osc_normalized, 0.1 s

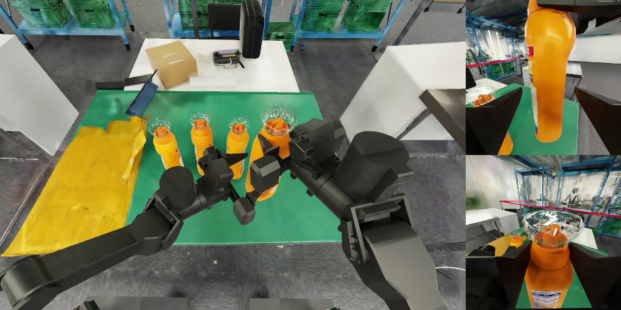R 336 -122 450, 85 49 -19, 50 -86 3, 50. L 316 -96 340, 51 -86 -3, -86 -51 1, 86. Camera 68 -34 762, 57 -2 -82, 1 -100 3

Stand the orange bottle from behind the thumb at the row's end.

[0.000, 0.000, 0.000, 0.000, 0.000, 0.000, 0.79, 0.021, -0.037, -0.027, 0.000, 0.000, 0.000, -0.99]
